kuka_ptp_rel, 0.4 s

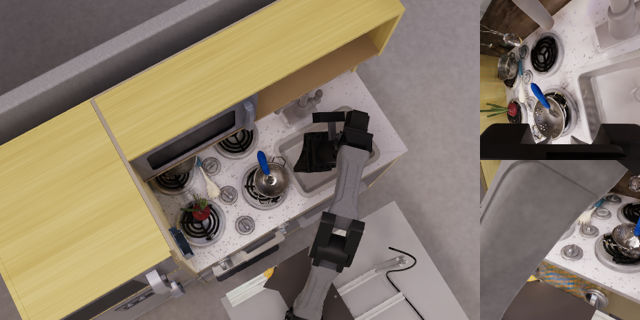R joints -45 125 107 -71 -41 -24, 340 -206 109, 47 45 -76, -20 -78 -59, 27. Camera 102 117 1647, 21 -12 -97, -50 -87 0

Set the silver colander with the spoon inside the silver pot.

PTP_REL {A1 0.21, A2 3.63, A3 2.30, A4 -0.81, A5 -0.56, A6 0.36}
GRIP(26.3)
